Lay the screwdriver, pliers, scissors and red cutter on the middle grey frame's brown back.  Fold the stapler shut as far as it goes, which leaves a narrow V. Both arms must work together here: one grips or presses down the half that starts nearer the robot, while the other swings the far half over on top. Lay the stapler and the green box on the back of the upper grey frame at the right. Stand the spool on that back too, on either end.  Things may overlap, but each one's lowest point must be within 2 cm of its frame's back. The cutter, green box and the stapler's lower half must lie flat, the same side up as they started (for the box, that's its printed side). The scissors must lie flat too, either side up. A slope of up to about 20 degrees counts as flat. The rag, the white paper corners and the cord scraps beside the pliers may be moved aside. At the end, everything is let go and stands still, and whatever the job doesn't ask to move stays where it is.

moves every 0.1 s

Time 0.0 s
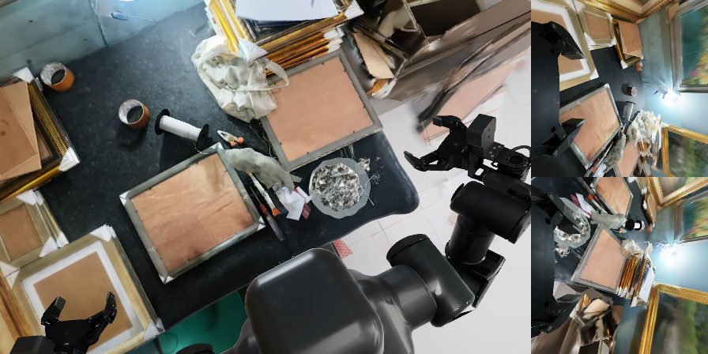C582 R592684304439560552564499577108e623699215 L400684209492557582600500510107e454700131

L507502509499503497484
L515504519499507494484
L527506536498513488488
L536508547497516484500
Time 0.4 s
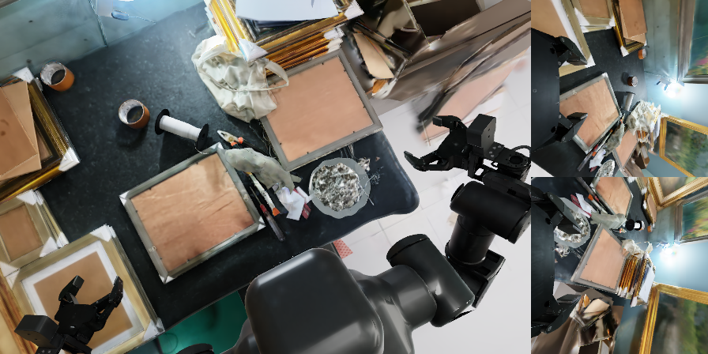C582 R592684304439560552564499577108e623699215 L408686219509559580599487498092e447698134

L541509554496519483500
L542510555497520483500
L541510553495518482500e450470518
L543510553494518481500e452474529
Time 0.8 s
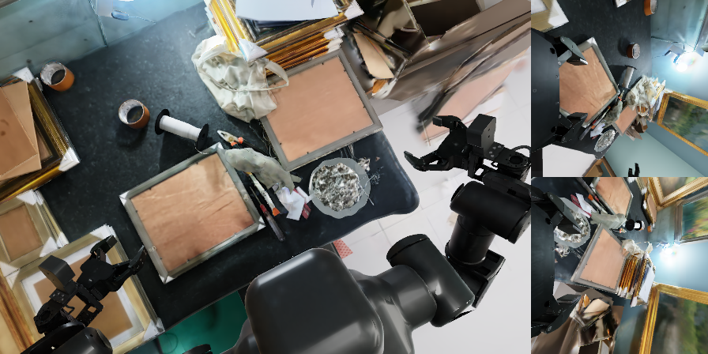C582 R592684304439560552564499577108e623699215 L421690236538556574592469477092e433694141

L550512557490512480500e452474541
L554514558487506482500e458478549
L556516557479490488500e452456534
L560518559471477493500e449440529
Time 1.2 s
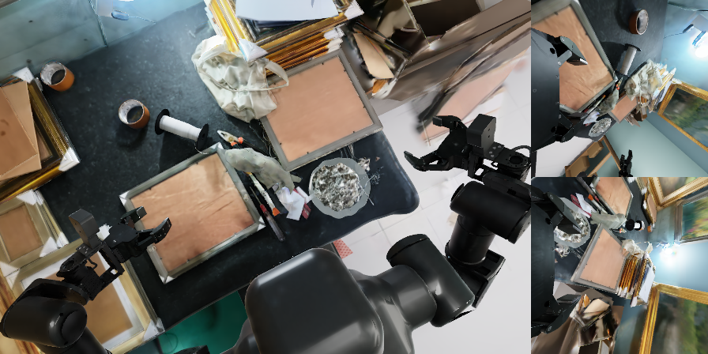C582 R592684304439560552564499577108e623699215 L438694255553554565583453472092e420687153

L562523558464467495500e455446538
L548527542463466495500e465457535
L547539537453459495500e479480553
L532543521455465497500e488489546
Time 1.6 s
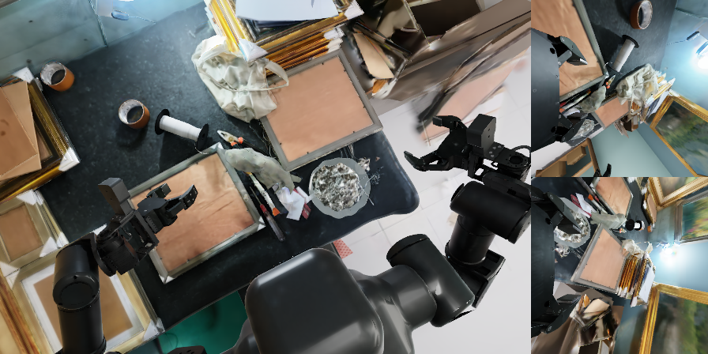C582 R592684304439560552564499577108e623699215 L452693272541560568584446497092e413680163

L542549520451463498500e503510567
L552550525450462499500e521524588
L567544529452464499500e530518606
L575536532456467500500e524484618
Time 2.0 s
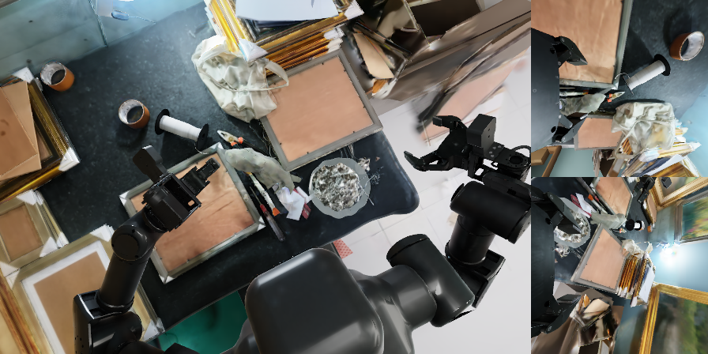C582 R592684304439560552564499577108e623699215 L465706284520587546569454557092e417683187

L567526530464473502500e517455611
L553521528470476505500e521443600
L533515522479482506500e521453572
L516507516490490506500
